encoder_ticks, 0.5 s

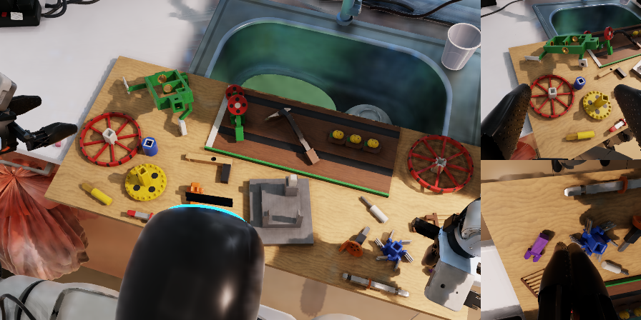R joints -41 -90 40 22 -30 -87 45, 199 -294 77, 1 13 -99, 23 97 13, 0. L joints -14 78 32 8 -33 61 -74, 290 301 198, 70 -53 -48, -52 -84 15, 78. Camera -90 -50 860, 47 8 -88, 16 -99 0
1576,1025,2505,2299,1707,1062,2560,0,1886,2934,2415,2136,1677,2737,1204,78

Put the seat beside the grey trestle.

1361,1046,2745,2115,2079,1386,2923,50,1886,2934,2415,2136,1677,2737,1204,78
